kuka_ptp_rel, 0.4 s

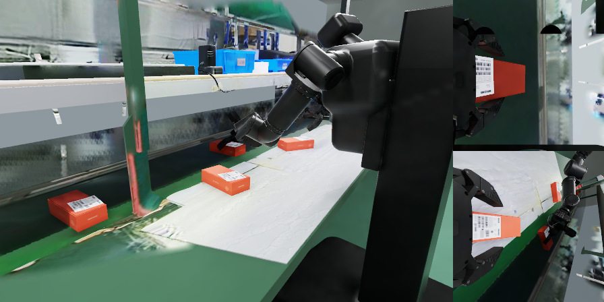R joints 18 -50 -21 -116 -15 28 75, 395 -294 101, 25 69 -68, 94 -35 -1, 108. L joints -39 11 -45 -75 64 29 59, 647 56 10, 73 14 -67, 18 -98 -1, 108. Camera -468 1031 433, 71 -64 -29, -67 -74 0

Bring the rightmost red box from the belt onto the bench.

R: GRIP(107.7)
L: PTP_REL {A1 -0.05, A2 0.15, A3 -0.05, A4 -0.12, A5 0.11, A6 0.03, A7 -0.21}
L: GRIP(50.1)
